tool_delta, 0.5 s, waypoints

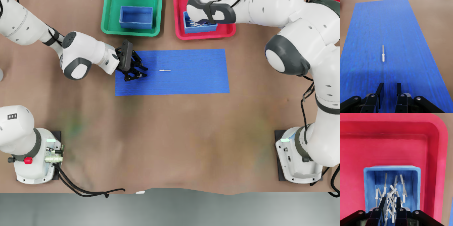R 124 1213 706, 0 100 0, 10 0 -99, 20. L -125 1240 472, 69 72 -7, -11 0 -99, 24. Camera 1257, -1 97 23, 100 1 0

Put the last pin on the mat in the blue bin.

R487529440500500499501 L497500500500500499501
